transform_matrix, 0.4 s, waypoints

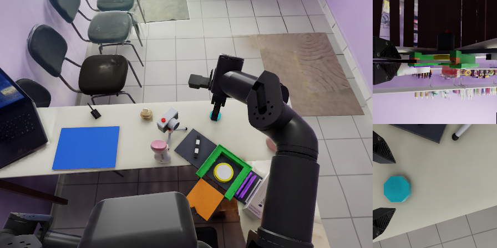R 569 -222 53, 0 0 -100, 95 -31 0, 72. L 160 -99 30, 36 -93 0, 1 0 100, 5. Camera 81 -72 919, 45 -2 -89, -4 -100 0
right matrix: 0.310 0.951 -0.004 0.569 0.951 -0.310 -0.003 -0.222 -0.004 -0.003 -1.000 0.053; gripper: 0.072
left matrix: 0.933 0.009 0.360 0.160 0.360 0.000 -0.933 -0.099 -0.008 1.000 -0.003 0.030; gripper: 0.005

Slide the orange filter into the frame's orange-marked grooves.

left matrix: 0.933 0.006 0.361 0.222 0.361 0.000 -0.933 -0.152 -0.006 1.000 -0.002 0.030; gripper: 0.000
